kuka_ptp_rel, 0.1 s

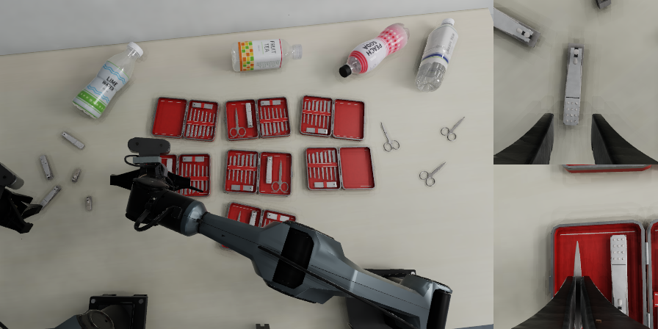R joints 64 150 -133 -18 55 79, 318 213 42, 42 23 -88, -8 -95 -29, 5. L joints 50 111 -63 -15 48 94, 271 506 40, 14 -15 -98, -64 -77 3, 28. Camera 156 -4 702, 24 -1 -97, -9 -100 -1

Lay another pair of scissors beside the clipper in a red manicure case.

R: PTP_REL {A1 0.00, A2 0.08, A3 0.50, A4 -0.13, A5 -0.57, A6 0.25}
R: GRIP(0.0)
L: PTP_REL {A1 -0.52, A2 0.61, A3 0.03, A4 -0.39, A5 -0.37, A6 0.54}
L: GRIP(28.1)
